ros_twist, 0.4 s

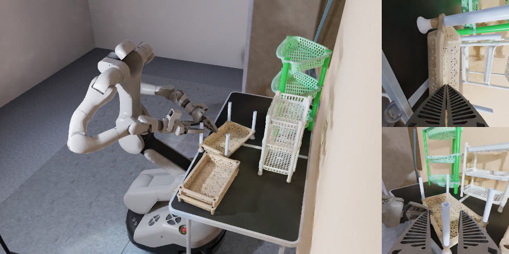R 386 43 166, 68 66 -32, 70 -72 -1, 68. L 442 193 59, 87 -33 -37, 35 -11 93, 0. Camera 886 -1462 1253, -28 77 -56, 94 34 0

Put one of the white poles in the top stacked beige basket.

right_twist: {linear: {x: 0.014, y: 0.012, z: -0.004}, angular: {x: -0.01, y: -0.01, z: 0.00}}
right_gripper: {position: 0.027}
left_twist: {linear: {x: 0.000, y: 0.000, z: 0.000}, angular: {x: 0.00, y: 0.00, z: 0.00}}
left_gripper: {position: 0.000}
